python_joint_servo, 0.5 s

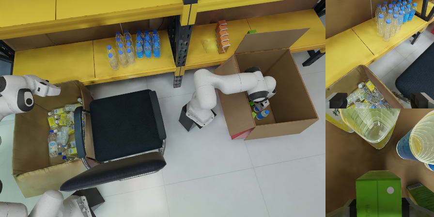R joints -122 80 6 -82 -14 154 34, -251 -1063 134, 7 11 -99, -99 13 -5, 40. L joints 26 24 -64 -106 6 142 77, 574 152 755, 19 -46 -87, -92 -39 1, 73. Camera -223 -28 1734, 26 -22 -94, -63 -77 0
right.servo_j([-2.132, 1.404, 0.108, -1.423, -0.246, 2.685, 0.598])
right.gripper.move(0.040)
left.servo_j([0.456, 0.423, -1.110, -1.846, 0.111, 2.478, 1.349])
left.gripper.move(0.073)

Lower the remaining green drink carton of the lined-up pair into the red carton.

right.servo_j([-2.134, 1.530, 0.110, -1.278, -0.244, 2.655, 0.571])
right.gripper.move(0.000)
left.gripper.move(0.074)
